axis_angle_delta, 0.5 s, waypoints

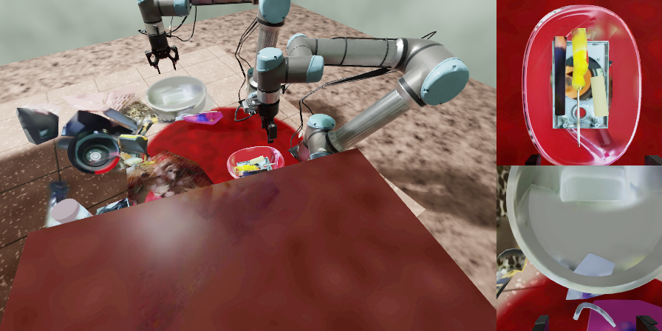R 452 -369 313, 0 0 -100, -99 11 0, 72. L 272 214 256, -5 2 -100, -35 -94 0, 82. Camera 693 720 874, -34 -53 -78, -84 55 0

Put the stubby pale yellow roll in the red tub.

right position: 0.0 0.0 0.0
left position: -0.5 0.7 1.4; rotation: -0.37 -0.93 0.04 3.1; gripper: 8.7
